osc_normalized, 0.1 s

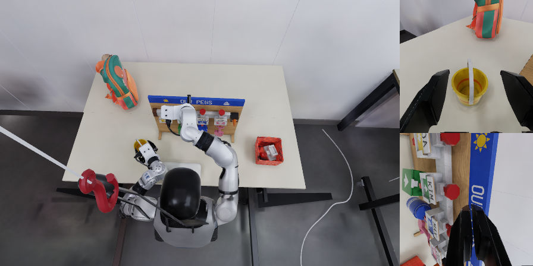R 387 34 328, 69 18 -71, 71 2 70, 0. L 299 233 121, 76 60 -27, 62 -78 0, 59. Camera -107 -45 1069, 46 1 -89, 4 -100 1

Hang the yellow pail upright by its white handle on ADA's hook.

[0.000, 0.000, 0.000, 0.000, 0.000, 0.000, 1.00, -0.024, 0.030, -0.012, 0.001, 0.005, -0.108, -1.00]
